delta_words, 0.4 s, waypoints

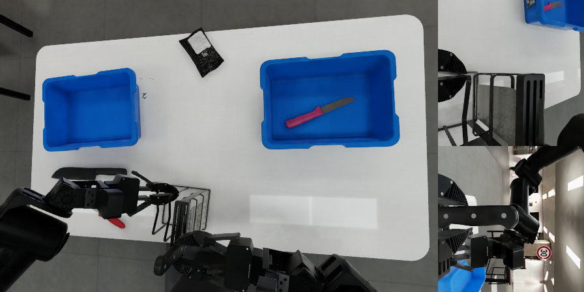R -162 463 -189, -99 1 10, 10 1 99, 32. L -228 591 -95, 69 72 -9, -11 -1 -99, 2. Camera 702, -18 98 4, 98 18 0

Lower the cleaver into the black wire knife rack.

R down 1 open 15 L close 2
